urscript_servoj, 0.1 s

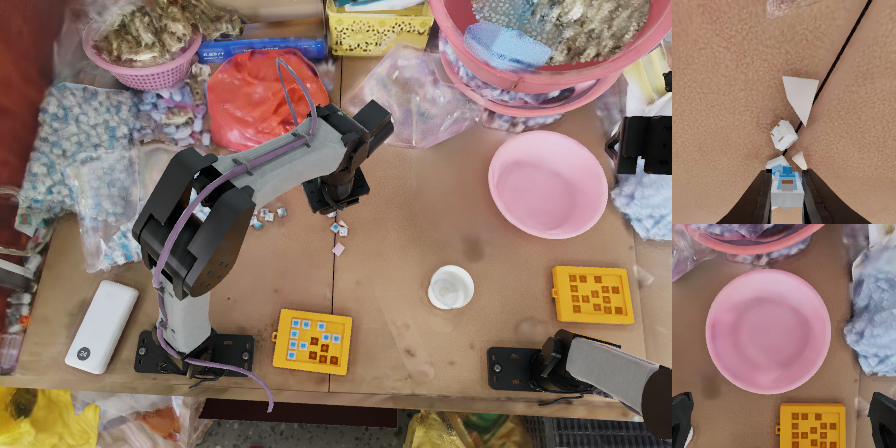R joints -13 75 91 -79 -6 -11, 276 -342 300, 46 0 -89, 1 -100 0, 90. L joints -40 113 81 -60 -1 -64, 272 76 56, -2 4 -100, 41 -91 -5, 14. Camera -30 53 842, 32 2 -95, 5 -100 0
servoj([-0.2204, 1.3123, 1.5886, -1.3832, -0.1054, -0.1996]) # right
rq_move(0) # right
servoj([-0.6984, 1.9729, 1.4097, -1.0513, -0.0134, -1.1170]) # left
rq_move(216) # left

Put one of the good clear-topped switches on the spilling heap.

servoj([-0.5126, 1.7999, 1.2250, -1.0085, -0.0025, -0.9764]) # left
rq_move(230) # left
